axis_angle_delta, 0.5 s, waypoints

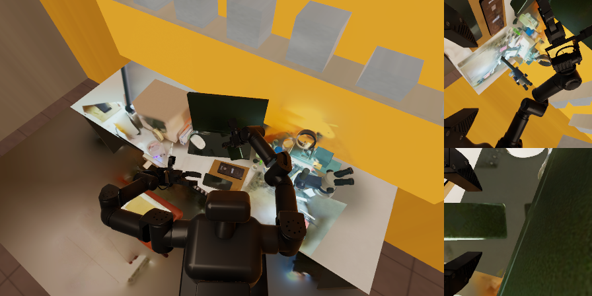R 639 -36 68, 36 11 -93, 29 -96 0, 108. L 347 136 162, -9 -100 -1, -71 6 70, 108. Camera -182 -6 1334, 53 3 -85, 4 -100 -1

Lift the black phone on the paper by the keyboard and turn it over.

right position: 0.1 0.1 -4.9
left position: 0.0 0.0 0.0; rotation: 0.54 0.51 -0.67 0.1; gripper: 10.7
